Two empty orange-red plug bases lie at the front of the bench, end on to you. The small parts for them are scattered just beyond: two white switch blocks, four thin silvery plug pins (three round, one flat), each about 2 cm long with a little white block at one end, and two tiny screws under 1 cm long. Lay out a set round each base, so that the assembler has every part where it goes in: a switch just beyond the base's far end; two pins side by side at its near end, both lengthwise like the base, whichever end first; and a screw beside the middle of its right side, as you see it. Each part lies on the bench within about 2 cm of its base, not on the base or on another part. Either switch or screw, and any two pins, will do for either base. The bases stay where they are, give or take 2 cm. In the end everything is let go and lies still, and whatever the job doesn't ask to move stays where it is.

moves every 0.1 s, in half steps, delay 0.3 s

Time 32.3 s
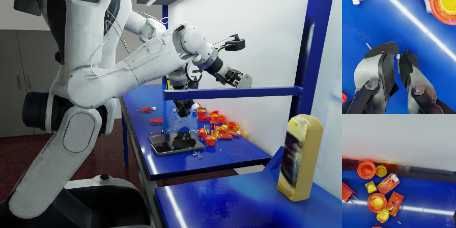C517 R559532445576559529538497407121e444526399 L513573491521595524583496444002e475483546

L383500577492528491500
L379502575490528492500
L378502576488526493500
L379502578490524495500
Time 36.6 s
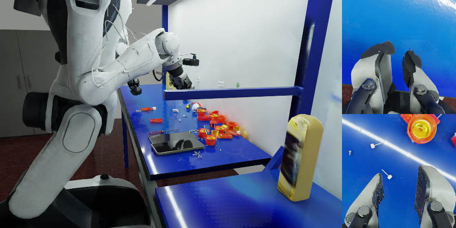C517 R517550492538584539573499431033e437528424 L454566571540592501558475422008e416437605

R497512528497444499500
R496512531493444500500e609488463
R497514533490442499500e636474453
R499516529486440497500
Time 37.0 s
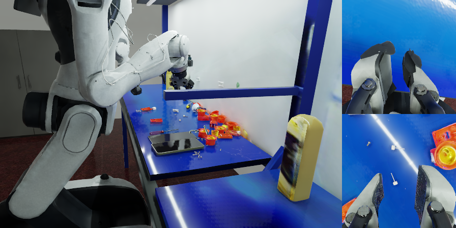C517 R515552499518583553595500468033e448528419 L454566572540592501558476422008e417436605

R499518532483442496500
R497518535482442495500e615448517
R498520534480442491500
R498522534478444488500
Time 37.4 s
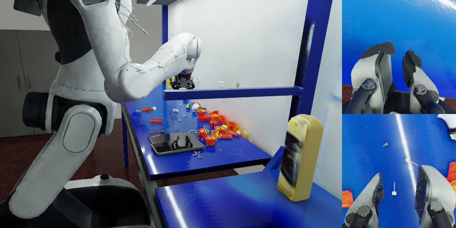C517 R512555506495586551600501509033e470524414 L454566572540592501558475422008e417436605

R494522539477446486500e578438562
R494522539478444483500
R494524539478444481500
R493526540478446481500
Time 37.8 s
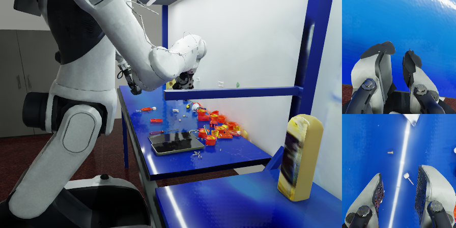C517 R509560513481592534588500548033e488513421 L454566572540592501558475422008e417436605

R497526535479446475500
R513528527478446466500
R514524522482454469500
R515518519487462473500e486414590
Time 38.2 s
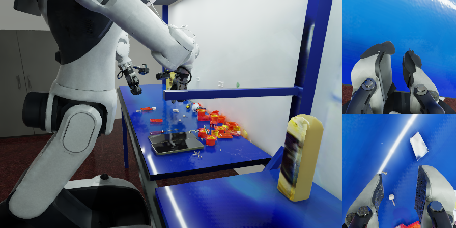C517 R504565521480596517567501574033e500500434 L454566572540592501558475422008e417436605

R512514511490474480500e483448558
R510508508493482485500
R508504505497492492500
hold
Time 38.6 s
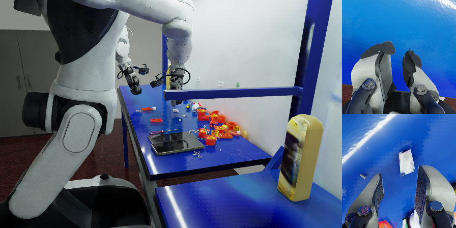C517 R504571527495600502538500592033e504477453 L454566572540592501558475422008e417436605

hold
hold
hold
hold
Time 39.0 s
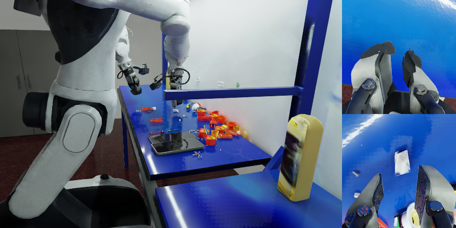C517 R505572528500600500533500594033e502474457 L454566572540592501558475422008e417436605

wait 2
R500510500500496500500
R497522499500492500500
R496528498498492501500
R493528497
R496520498
R494518499e495496510
R494510499e496492509
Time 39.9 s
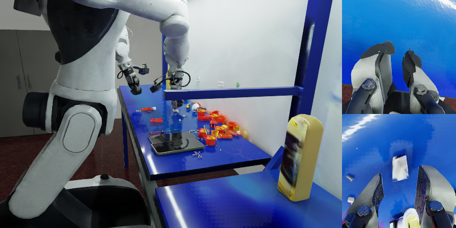C517 R505575529500600500529500596033e500475459 L454566572540592501558475422008e417436605

hold
hold
hold
hold
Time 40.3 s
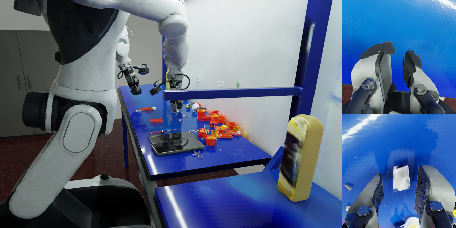C517 R505578528500600499529501596033e499475461 L454566572540592501558475422008e417436605

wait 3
R500500500500500500467
R500500500500500500467
R500500500500500500479
R500500500500500500485
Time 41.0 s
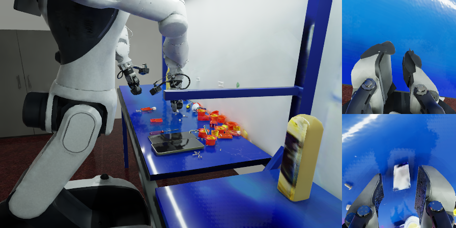C517 R505578528500600499529501596028e499474461 L454566572540592501558475422008e417436605

R500500500500500500485
R500500500500500500485
R500484500
R500466500
R501472502
R501488502
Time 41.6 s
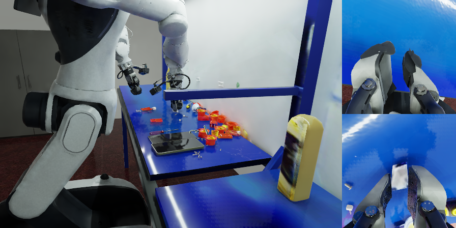C517 R505578528500600499529501596016e499474461 L454566572540592501558475422008e417436605

hold
hold
hold
R495496484500514500490
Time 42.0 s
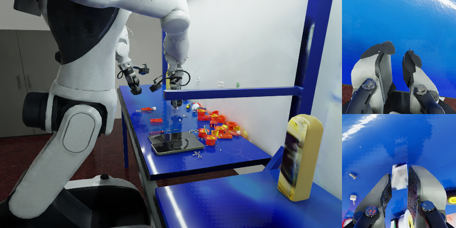C517 R505574528500600499529501596016e501472460 L454566572540592501558475422008e417436605

R490494466500528500490
R486494445500542500490
R483494433500550500490
R481496426500552500490
R480498427500554500490
R477500427499554503490
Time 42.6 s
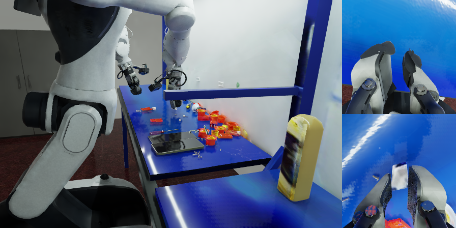C517 R503573522500600500547500588016e505470454 L454566572540592501558475422008e417436605

R477500427499554503490
R480498427500554500490e518522424
R477498427500554500490e513526420
R473504439500546504490
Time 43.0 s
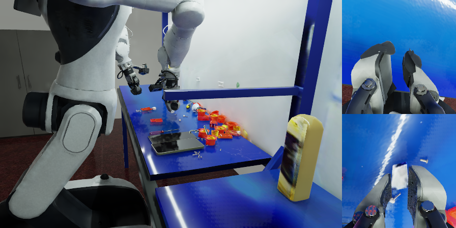C517 R499573506500600500581500559016e511469440 L454566572540592501558475422008e417436605

R478506450499538503490
R486506466500526500490
R488508477501516502490
R492506488499506503490
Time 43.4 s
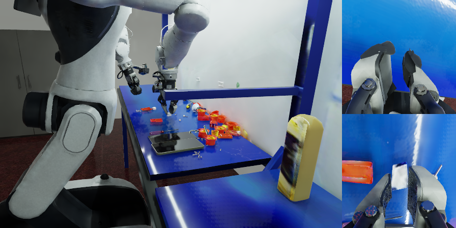C517 R497573493501600500597499526016e514472427 L454566572540592501558475422008e417436605

R495504496
hold
hold
hold
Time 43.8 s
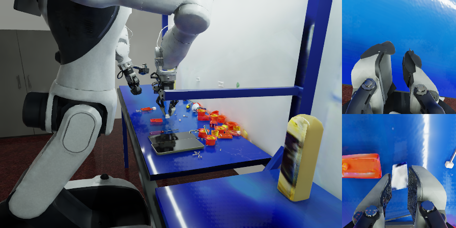C517 R495573489500600499599500516016e514473423 L454566572540592501558475422008e417436605

R496516500500498500490
R491528501500496500490
R493526500
R497518499
R500510500
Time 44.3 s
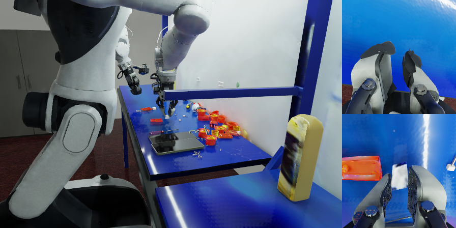C517 R495575489500600499598500517016e514474423 L454566572540592501558475422008e417436605

R500506500
R498502501
hold
hold
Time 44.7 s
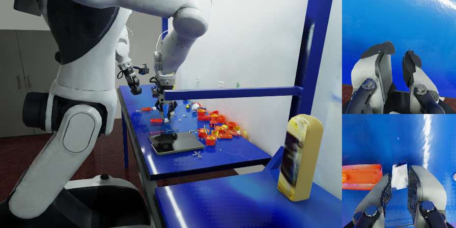C517 R494578489500600499598500518016e514475424 L454566572540592501558475422008e417436605

R500500500500500500514
R500500500500500500507
R500482500500500500506
R500462500
R528464503491506496500
R554478506481514496500
